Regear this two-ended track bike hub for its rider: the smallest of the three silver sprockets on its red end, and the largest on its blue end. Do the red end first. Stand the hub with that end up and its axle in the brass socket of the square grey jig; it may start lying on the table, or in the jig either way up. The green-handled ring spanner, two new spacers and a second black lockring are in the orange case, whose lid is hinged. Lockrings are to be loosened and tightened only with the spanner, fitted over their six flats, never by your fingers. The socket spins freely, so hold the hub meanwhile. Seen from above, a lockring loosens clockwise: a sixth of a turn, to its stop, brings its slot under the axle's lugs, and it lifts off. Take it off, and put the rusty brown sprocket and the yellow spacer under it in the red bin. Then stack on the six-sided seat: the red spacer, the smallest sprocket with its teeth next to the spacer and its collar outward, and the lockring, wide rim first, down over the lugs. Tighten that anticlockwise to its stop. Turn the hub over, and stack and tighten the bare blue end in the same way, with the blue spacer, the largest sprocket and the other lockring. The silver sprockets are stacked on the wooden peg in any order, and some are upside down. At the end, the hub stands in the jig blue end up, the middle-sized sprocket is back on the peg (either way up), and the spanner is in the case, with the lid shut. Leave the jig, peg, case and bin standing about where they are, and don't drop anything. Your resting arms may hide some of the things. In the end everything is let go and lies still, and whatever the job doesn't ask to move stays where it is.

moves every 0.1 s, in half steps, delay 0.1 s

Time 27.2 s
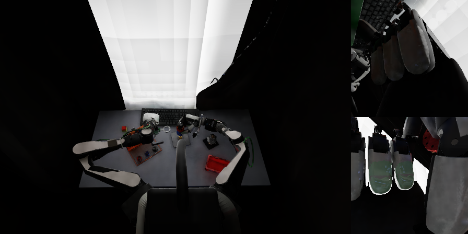C556 R508759396426481435566501425022 L468742389542591503492501600017

L584426544505538493490
L578450539503534495490
L567470532502526496490
L549486524500520500490
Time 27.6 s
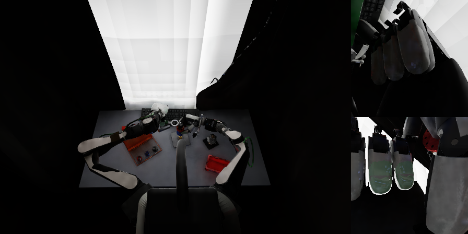C556 R508759396426481435566501425022 L481731396543590495515498599017

L535492517500514500490
L526502512500510500490
L519510510500508500490
L514514507500506503490
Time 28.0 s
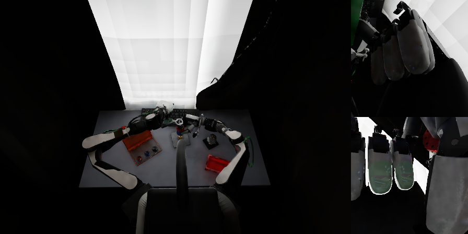C556 R508759396426481435566501425022 L487731399542590491523499597017

L511514507501504502490
L510510505501504502490
L505512503
L503514503
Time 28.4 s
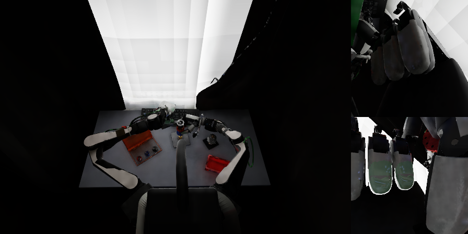C556 R508759396426481435566501425022 L489733400540591490526499597017

L501512502
L501506502
hold
hold
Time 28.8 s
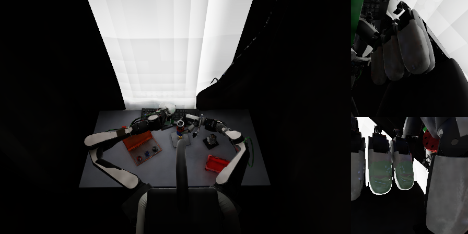C556 R508759396426481435566501425022 L489736400540591489526500597017

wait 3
L498500501
L498502501500498497490
L497504500
L496508498
L496512498
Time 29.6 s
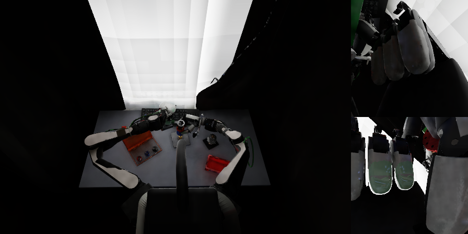C556 R508759396426481435566501425022 L490736400542590490526499597017

L496514498
L499516498
L499516498
L499516498
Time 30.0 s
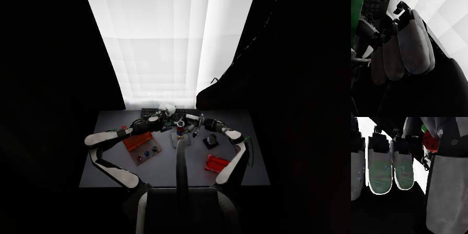C556 R508760396426481435566501425022 L489738400542590491525498597017

L497514497
L496512495
L499506498
hold
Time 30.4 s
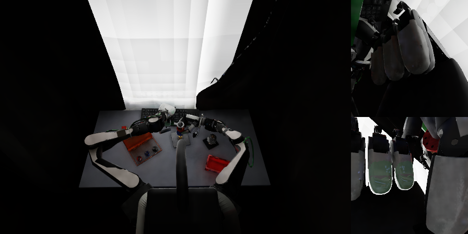C556 R508760396426481435566501425022 L489740400542590490525499597017

hold
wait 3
L500500503500504500490
L501500507500510500490
L504500515502522499490
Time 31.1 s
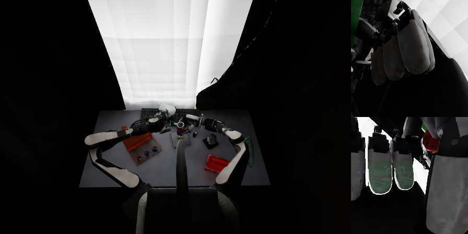C556 R508760396426481435566501425022 L489740400541591490527499596017

L507500520502530499490
L510500521500534497490
L511498522499536496490
L512498521498532494490
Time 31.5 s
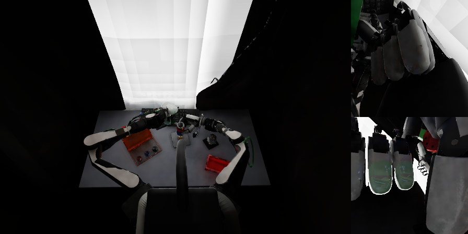C556 R508760396426481435566501425022 L491740404536592483548498588017

L513498518496526493490
L513498515498522494490
L512496514498518494490
L510496512498518494490
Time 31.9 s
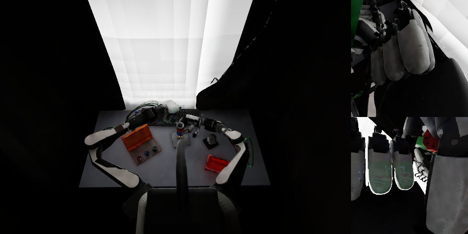C556 R508760395426481435566501425022 L492741407532592476564497577017

L512496511498516494490
L512496511495516494490
L512498511496516495490
L515496511496518495490
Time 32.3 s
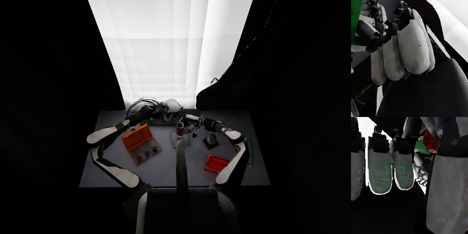C556 R508760395426481435566501425022 L494740409529592472575497567017

L515496511496522495490
L519496513496526495490
L520496514496528495490
L523496515497532497490
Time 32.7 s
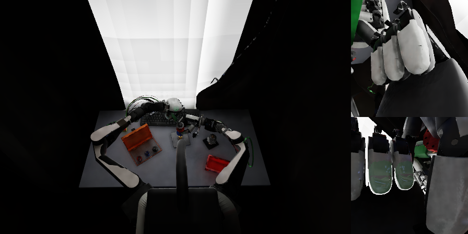C556 R508760395426481435566501425022 L497741411524591467585496552017

L524496513497534497490
L526496512497536497490
L526496512500536497490
L519496510500522497490
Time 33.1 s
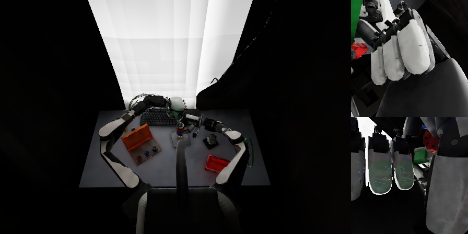C556 R508760395426481435566501425022 L501741413516591462595496530017

L516496507499518498490
L518496506500522497490
L516494507502518499490
L516494507502518499490
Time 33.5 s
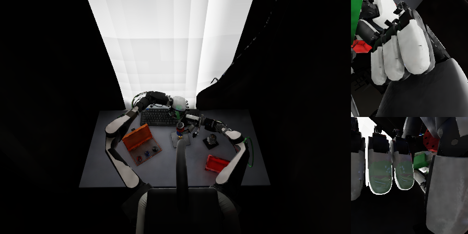C556 R508760396426481435566501425022 L503741413510591460599496516017

L518496506502522499490
L515494506500516497490
L512494505502512499490
L511494504502510499490
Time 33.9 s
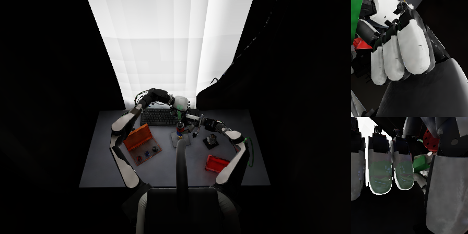C556 R508760396426481435566501425022 L505741414506591459600496504017

L508494504502506499490
L505494503
L504494505
L504494505
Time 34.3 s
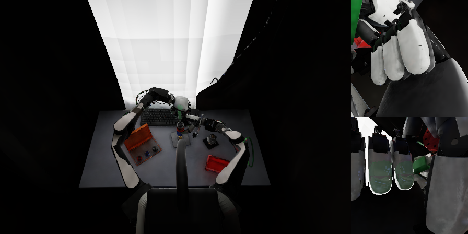C556 R508760396426481435566501425022 L506741414504591459600496501017

L503494503
L503494503
L501496502
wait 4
L500498500499496498490
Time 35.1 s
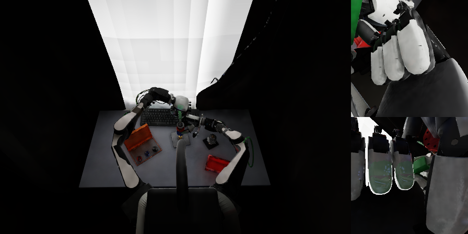C556 R508759396426480436565501424022 L506740414504591459600496500017

L497500500499494498490
L494500500500488500490
L489502499500484500490
L489500499500484500490
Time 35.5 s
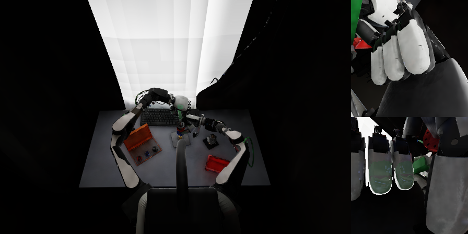C556 R508759396426481436566501424022 L506740414506591460600495505017

L489498499500486500490
L492490499498492501490
L494482500
L496468501
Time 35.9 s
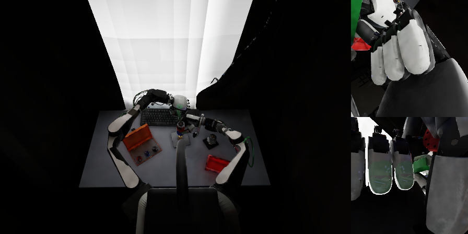C556 R508759396426481436566501424022 L505738414510591460599495512017

L494460500
L483462499500494500490
L472468495499486498490
L451486492496476495490
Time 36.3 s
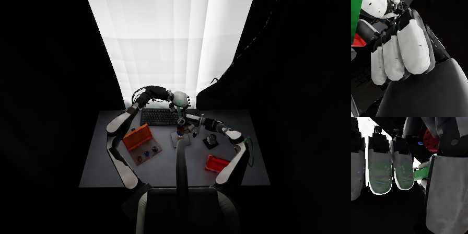C556 R508759396426481435566501425022 L504730414512591460599494515017

L437500491496468493490
L427514488495462494490
L425522485495460494490
L430532483495460497490
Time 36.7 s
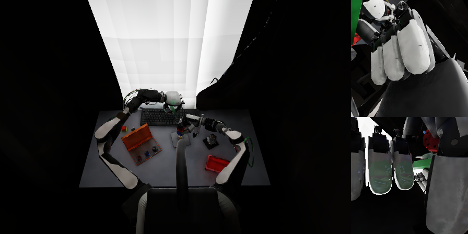C556 R508759396426481435566501424022 L495729413526589461593489535017

L435536479495460497490
L438542476496460498490
L441546474494460500490
L443550473494458502490
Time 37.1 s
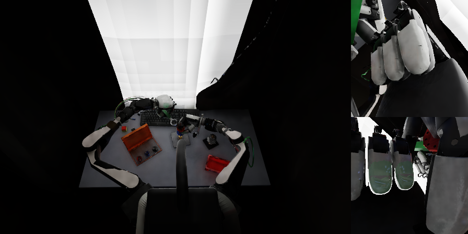C556 R508759396426481435566501424022 L485734410538587468580487559017

L446550470494458502490
L447550469495460504490
L447550466495460504490
L450550466497460505490
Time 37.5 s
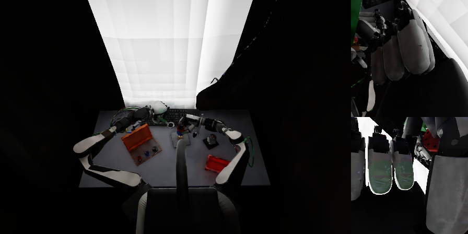C556 R508759396426481435566501424022 L476742405546586477561489579017

L452548465494460505490
L455546465494462505490
L457542465494462505490
L459540467495464507490
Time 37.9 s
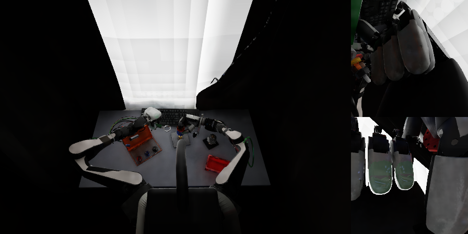C556 R508759396426481435566501424022 L468750400549586487538492592017

L460540465495466507490
L460540465497466505490
L462538464495466507490
L462538464495466507490
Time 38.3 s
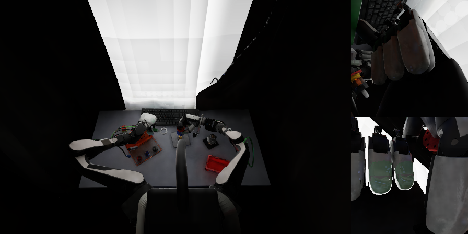C556 R508760396426481435566501425022 L461757394549587497515496599017

L465536464497466505490
L465538462497466505490
L468538459494468505490
L467536458495468507490
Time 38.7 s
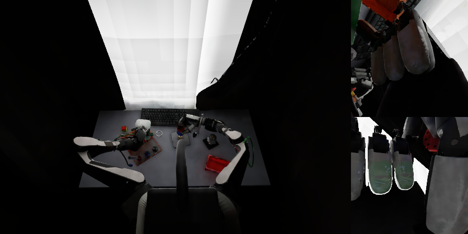C556 R508760396426481435566501425022 L453763389546589507490498599017

L466534460497468505490
L465536459497468505490
L467536458497468505490
L467536458498466507490
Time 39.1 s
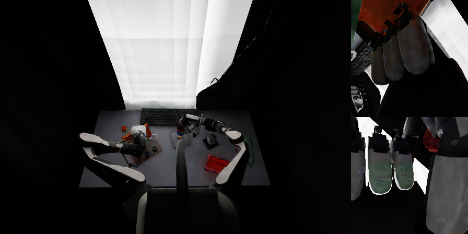C556 R508760396426481435566501425022 L445769382541590515467499594017

L469534458498468507490
L475538464497474505490
L481540471497480503490
L490530482498490501490
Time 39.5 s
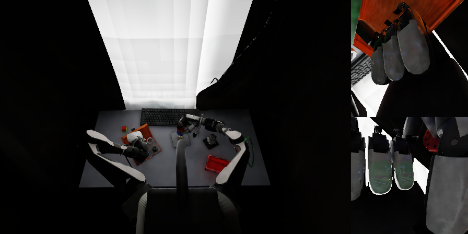C556 R508760396426481435566501425022 L440776375534591522448499585017

L495528491
L500528497
L497526500
L499520498
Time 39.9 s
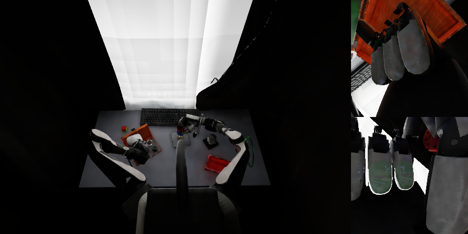C556 R508760396426481435566501425022 L439781373533592523445500583017

L500518500
L500516500
L500518500
L500514500
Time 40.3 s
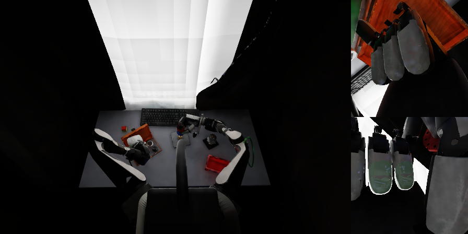C556 R508760396426481435566501425022 L439784373533592522445500583017

L497512500
L498508501
L498506501
hold
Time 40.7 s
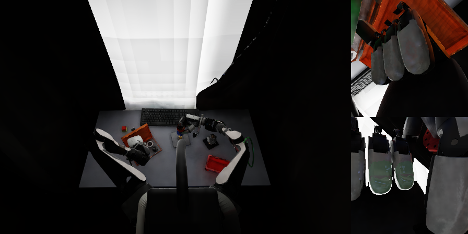C556 R508760396426481435566501425022 L439786373533592522445500583017

hold
hold
hold
hold
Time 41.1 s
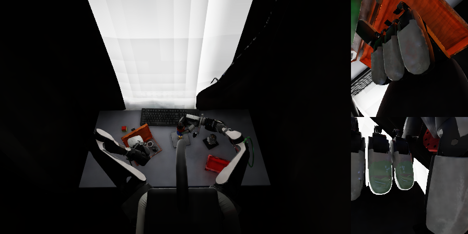C556 R508760396426481435566501425022 L439786373533592522445499584017

hold
hold
L499500498500498500507
hold
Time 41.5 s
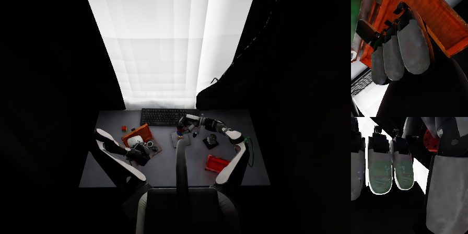C556 R508760396426481435566501425022 L439786373533592523445499584017

hold
hold
hold
L500500500500500500514
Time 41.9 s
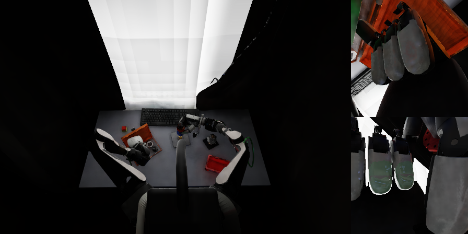C556 R508760396426481435566501425022 L439786373533592523445499583017

L500500500500500500508
L502498499500500500511
L502498499500500500511
L500488500500500500512
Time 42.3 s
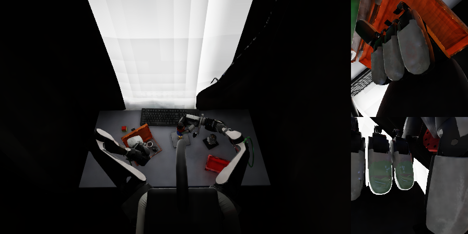C556 R508760396426481435566501425022 L438786373533592523444499583020

L501476502500500500510
L501458502500502500508
L500444503502504499506
L505446509504512492506
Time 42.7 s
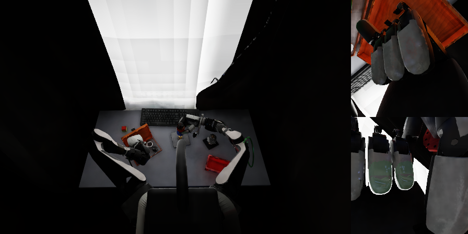C556 R508760396426481435566501425022 L439781373533592522446499584026

L512452514502518487506
L513460518503526485507
L515464521503530482506
L512466521503532485506
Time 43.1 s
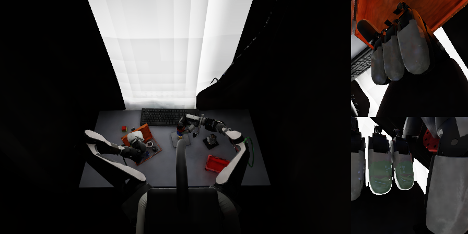C556 R508760396426481435566501425022 L443773376545587519458502591028

L511466519501530486506
L512466521503530485507
L512466524501532486506
L508464525501532489507
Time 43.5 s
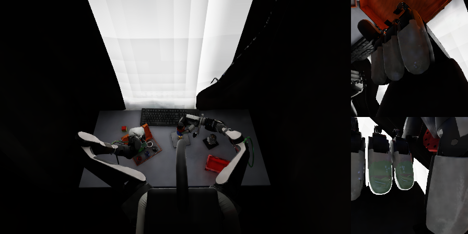C556 R508760396426481435566501425022 L449767379559580508479506598031

L512460527501532486506
L516458528500534487507
L519458529499534490506
L526454531501532489507
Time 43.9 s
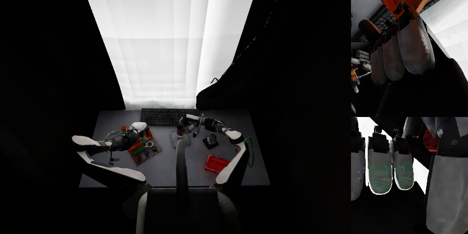C556 R508760396426481435566501425022 L453760384569573494502507600033

L531452531501532489506
L537452531501530492507
L541454530500528494506
L556454526500524494507
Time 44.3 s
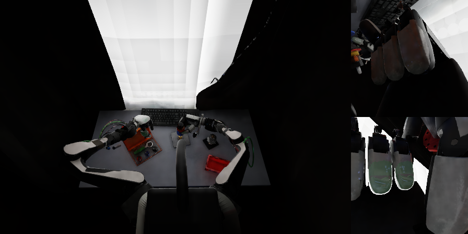C556 R508760396426481435566501425022 L460751389572567479522507597036

L563458522500522497507
L572458517500516497507
L573458515501510502506
L550474515508508509506
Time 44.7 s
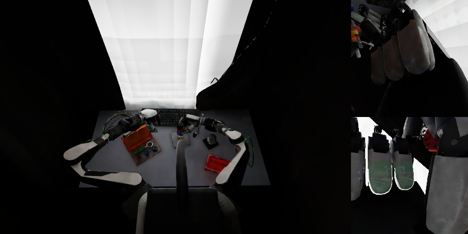C556 R508760396426481435566501425022 L472742392573561469533507594039

L555470516509506511506
L568466516510508512506
L570468509506506508505
L574470503507504505505
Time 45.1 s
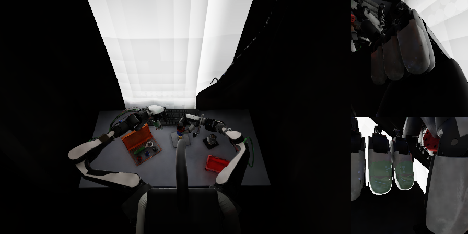C556 R508760396426481435566501425022 L482737395569566470535506594040

L572472502508502506505
L571472503508502509505
L572476499506502508500
L567482496507502505500
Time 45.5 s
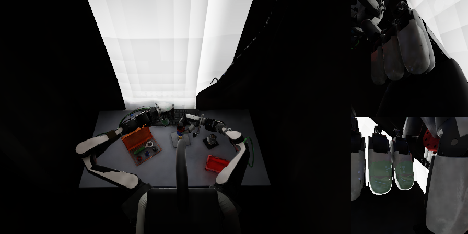C556 R508760396426481435566501425022 L494731397567569473534504594041

L556488495507502505500
L544492497507502505500
L531504497
L523512496
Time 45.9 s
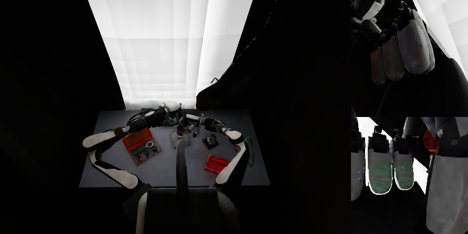C556 R508760396426481435566501425022 L503729396566571476534501594041

L515518496500500503500
L510518497
L507514499501500502500
L504514499
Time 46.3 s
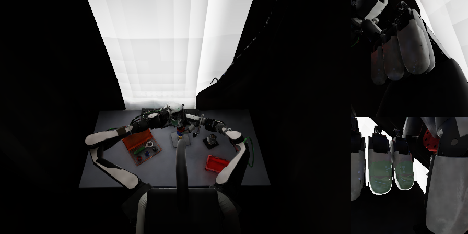C556 R508760396426481435566501425022 L506731396566572476533500594041

L502518499
L500520497
L500514497
L500506497
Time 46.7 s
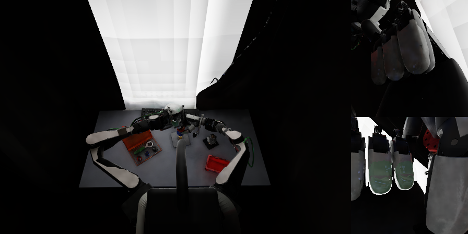C556 R508760396426481435566501425022 L506734396566572477533500594041

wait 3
L502502499
L503504497500502503500
L503512497501504504500
L505516496
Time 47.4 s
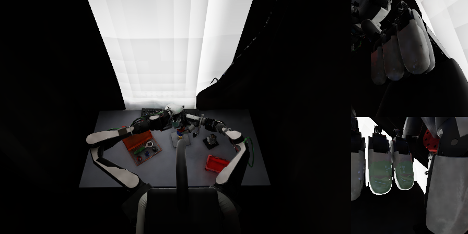C556 R508760396426481435566501425022 L507735396565573476534500594041

L502514499500504503500
L500514500
L502514499
L500518500
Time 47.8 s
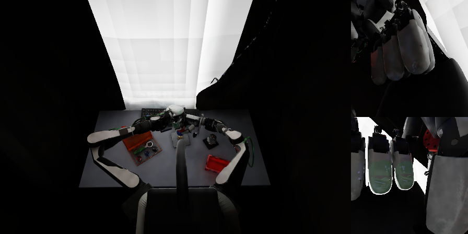C556 R508760396426481435566501425022 L507738395563573475536501593041

L498512501
L500510500
L498508501
L498506501501500502473
